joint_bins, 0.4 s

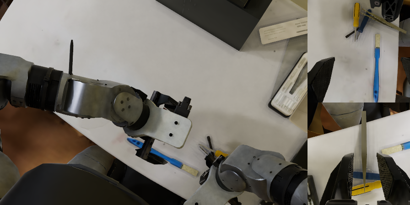R joints -78 -39 124 4 -9 -12 32, 150 -112 56, -25 6 -96, 24 97 0, 26. L joints -44 46 -67 -19 -33 41 -18, 190 -7 110, 7 -61 -79, -99 -11 1, 82. Camera 111 -10 845, 16 9 -98, 50 -86 0

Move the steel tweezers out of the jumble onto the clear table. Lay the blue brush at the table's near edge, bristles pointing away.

128 128 128 128 128 128 128 81 105 138 76 131 110 123 155 255
